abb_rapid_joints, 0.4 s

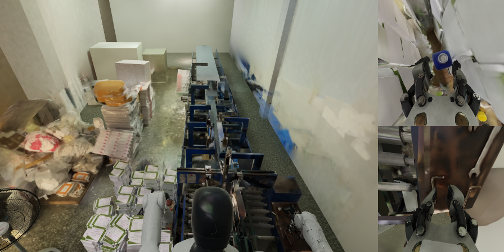R joints -92 4 79 -80 -3 -11 49, 385 -617 300, 34 -5 -94, 7 -99 8, 25. L joints 159 85 -97 -88 -154 12 44, 451 401 229, 30 66 -69, 93 -35 6, 51. Camera -373 61 1634, 83 2 -55, 3 -100 0
T_ROB_R: MoveAbsJ [-91.6,4.0,79.3,-80.2,-2.9,-11.1,49.0], vmax, fine, tool0;
T_ROB_R: g_MoveTo 25.0;
T_ROB_L: MoveAbsJ [159.0,85.1,-96.7,-88.3,-154.4,11.8,44.0], vmax, fine, tool0;
T_ROB_L: g_MoveTo 51.2;

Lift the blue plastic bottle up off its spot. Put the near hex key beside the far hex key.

T_ROB_R: MoveAbsJ [-89.7,9.9,71.1,-84.2,2.4,-10.6,46.4], vmax, fine, tool0;
T_ROB_R: g_MoveTo 24.2;
T_ROB_L: MoveAbsJ [159.1,84.1,-97.5,-88.2,-153.7,12.2,44.7], vmax, fine, tool0;
T_ROB_L: g_MoveTo 51.8;
